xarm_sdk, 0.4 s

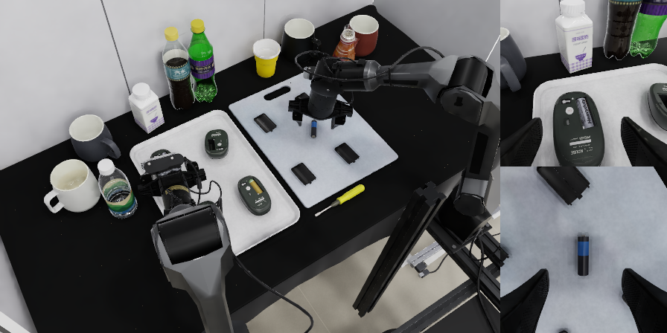R 346 -156 64, 20 -16 -97, -63 -78 0, 71. L 419 208 62, 87 -22 -43, -25 -97 0, 75. Camera -196 373 952, 48 -30 -83, -53 -85 0
right.set_servo_cartesian([345.9, -156.2, 64.0, -180.0, -15.1, -39.2])
right.set_gripper_position(598)
left.set_servo_cartesian([418.6, 208.1, 62.4, -179.6, -64.2, -14.8])
left.set_gripper_position(636)

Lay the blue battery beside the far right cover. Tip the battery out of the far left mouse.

right.set_servo_cartesian([348.0, -156.3, 65.0, -180.0, -15.7, -39.1])
right.set_gripper_position(593)
left.set_servo_cartesian([417.4, 209.0, 64.8, -179.5, -64.0, -14.5])
left.set_gripper_position(629)
